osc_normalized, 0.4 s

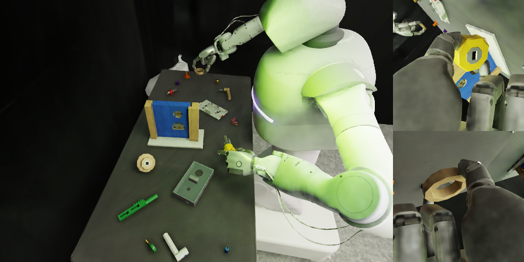R 401 -495 94, 24 31 -92, -79 61 -1, 57, tips -57 -56 202, -56 -127 201, -29 -73 101, -9 -76 96, 11 -84 87. L 257 138 100, 13 -72 -68, 96 26 -8, 42, tips -48 71 197, -48 124 197, -23 80 98, -2 81 92, 15 86 84. Camera 364 727 826, 4 -70 -72, -100 -5 0

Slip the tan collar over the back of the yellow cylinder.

[0.008, 0.122, 0.086, 0.048, -0.019, 0.051, 0.69, 0.000, 0.000, 0.000, 0.000, 0.000, 0.000, 0.000, 0.000, 0.000, 0.000, 0.000, 0.000, 0.000, 0.000, 0.000, 0.065, -0.030, 0.081, -0.094, 0.045, -0.024, 1.00, 0.000, 0.000, 0.000, 0.000, 0.000, 0.000, 0.000, 0.000, 0.000, 0.000, 0.000, 0.000, 0.000, 0.000, 0.000]
